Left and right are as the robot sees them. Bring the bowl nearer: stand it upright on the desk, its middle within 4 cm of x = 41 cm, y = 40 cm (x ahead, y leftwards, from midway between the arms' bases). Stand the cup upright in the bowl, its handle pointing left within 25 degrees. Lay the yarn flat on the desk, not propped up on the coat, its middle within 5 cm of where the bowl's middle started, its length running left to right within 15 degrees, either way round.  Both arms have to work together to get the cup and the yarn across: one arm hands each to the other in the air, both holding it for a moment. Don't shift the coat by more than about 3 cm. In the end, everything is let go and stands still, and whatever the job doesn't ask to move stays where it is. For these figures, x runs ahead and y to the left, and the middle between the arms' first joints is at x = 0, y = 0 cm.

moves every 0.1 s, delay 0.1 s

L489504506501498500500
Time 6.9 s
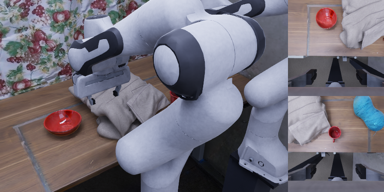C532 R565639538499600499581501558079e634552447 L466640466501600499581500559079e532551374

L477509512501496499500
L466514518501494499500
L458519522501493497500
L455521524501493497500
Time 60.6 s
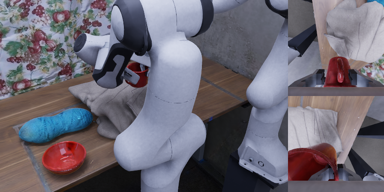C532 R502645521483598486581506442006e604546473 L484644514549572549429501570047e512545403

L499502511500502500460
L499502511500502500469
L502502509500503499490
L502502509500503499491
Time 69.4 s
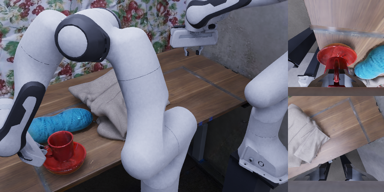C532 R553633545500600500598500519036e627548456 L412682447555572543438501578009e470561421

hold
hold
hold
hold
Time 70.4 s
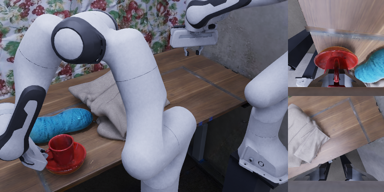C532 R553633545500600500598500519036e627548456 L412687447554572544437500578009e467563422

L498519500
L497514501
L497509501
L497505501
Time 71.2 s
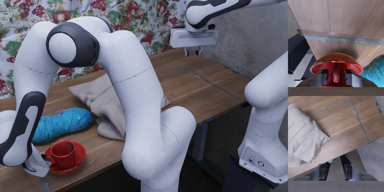C532 R552633545500600500598500519036e627548456 L412694447554572544437500578034e464567424

L498501500
L498501500
L495497498
L493494496
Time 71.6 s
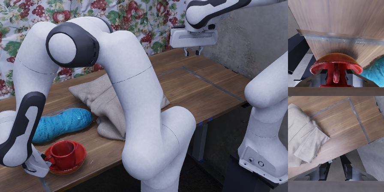C532 R552633545500600500598500519036e627548456 L412694447554572544437500577034e463567424

L489486492
L486478488
L485464485
L485451482
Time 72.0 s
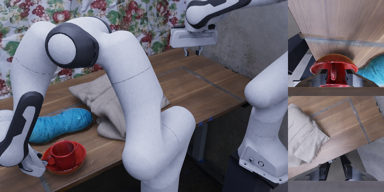C532 R552633545500600500598500519036e627548456 L408692446553572545436498577034e463567423

L487439483
L489431484497501498500
L493434487497501498500
L496440488496500498500
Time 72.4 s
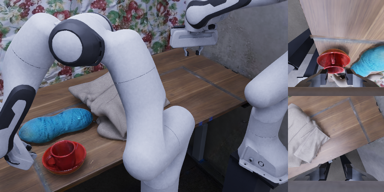C532 R552633545500600500598500519036e627548456 L403677443553571546437496578034e466563419

L501460491496500497500
L504477492496500497500
L506490494496500497500
L507496494495500496500
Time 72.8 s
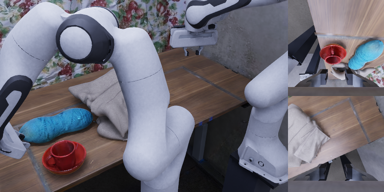C532 R552633545500600500598500519036e627548456 L401666441552572546437495578034e471559415

L507496494495500496500
L507496494495500497500
L506496494496500497500
L506496494496500497500
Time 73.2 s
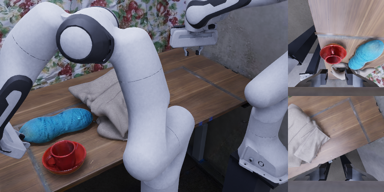C532 R552633545500600500598500519036e627548456 L401666441552571546437496578034e471559415

L506496494496500497500
L506496494496500497500
L506496494496500497500
L506496495496500497500
L504496497497500498500
L503496499
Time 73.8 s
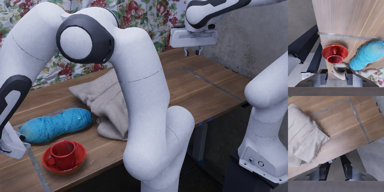C532 R552633545500600500598500519036e627548456 L402666440554571545437499578034e471559415

L502497500
L501497501
L501497501
L501497501
L501497501
L501497501
L501498501
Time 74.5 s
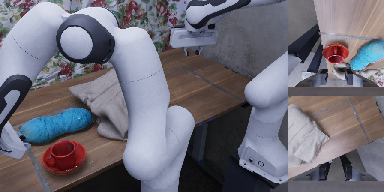C532 R552633545500600500598500519036e627548456 L402665440555571544437500578034e471559415

L501498501
hold
hold
hold
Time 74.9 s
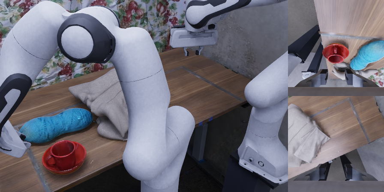C532 R552633545500600500598500519036e627548456 L402665440555572544437500578034e471558415

hold
hold
hold
hold
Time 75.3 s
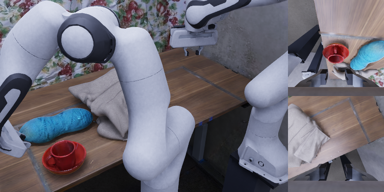C532 R552633545500600500598500519036e627548456 L402665440555572544437501578034e471558415

hold
hold
hold
hold
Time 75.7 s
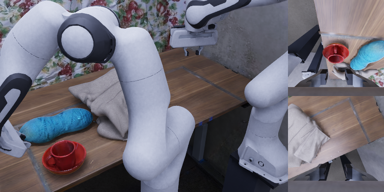C532 R552633545500600500598500519036e627548456 L402665440555572543437501578034e471558415

hold
hold
hold
hold
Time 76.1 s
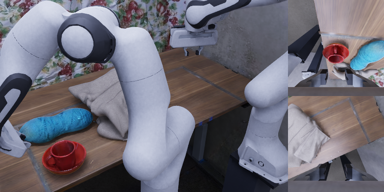C532 R552633545500600500598500519036e627548456 L402665440555572543437501578034e471558415

done
